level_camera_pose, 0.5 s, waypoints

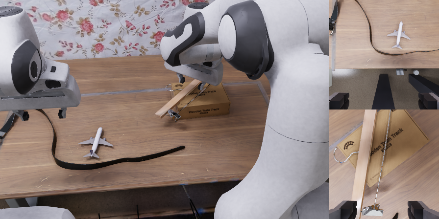R 95 687 854, -2 100 0, 87 2 -49, 57. L -304 562 569, 0 100 2, 100 0 9, 78. Camera 875, 0 69 72, 100 0 0
R524672463498600500587502451057 L424640392500600502600500509078

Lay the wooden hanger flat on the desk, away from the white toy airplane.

R517681480500600500579500438050
